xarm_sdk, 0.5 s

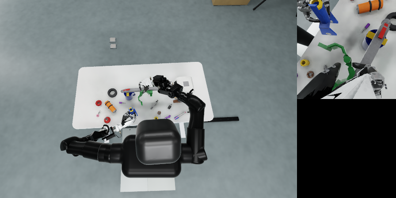R 444 64 187, -35 36 -86, 82 57 -9, 23, tips -17 121 198, -18 163 214, -29 117 165, -49 121 160, -70 124 156. L 294 139 132, 93 -26 -25, -26 -96 0, 32, tips 19 103 206, 21 166 209, 30 114 157, 51 119 153, 72 125 149. Camera 2 26 1207, 35 -1 -94, 0 -100 1
right.set_servo_cartesian([444.3, 64.2, 186.5, -173.8, -29.8, 121.8])
right.set_gripper_position(205)
right.move_thumb(-17.1, 120.9, 198.2)
right.move_index(-17.6, 162.7, 214.3)
right.move_middle(-28.7, 117.2, 164.8)
right.move_ring(-49.4, 121.1, 159.9)
right.move_little(-69.8, 124.1, 155.5)
left.set_servo_cartesian([293.7, 139.2, 132.3, -178.9, -75.5, -16.4])
left.set_gripper_position(266)
left.move_thumb(19.3, 103.3, 206.4)
left.move_index(21.1, 165.8, 209.2)
left.move_middle(30.1, 114.3, 157.5)
left.move_ring(51.0, 119.3, 153.0)
left.move_little(71.7, 124.6, 148.8)

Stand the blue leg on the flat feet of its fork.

right.set_servo_cartesian([417.9, 23.5, 185.5, -175.2, -26.3, 128.5])
right.set_gripper_position(313)
right.move_thumb(-17.1, 119.6, 198.6)
right.move_index(-17.4, 165.4, 214.3)
left.set_servo_cartesian([293.7, 139.2, 132.3, -178.9, -75.6, -16.4])
left.set_gripper_position(0)
left.move_thumb(19.3, 103.0, 206.4)
left.move_index(21.1, 165.9, 209.2)
left.move_middle(30.1, 114.3, 157.4)
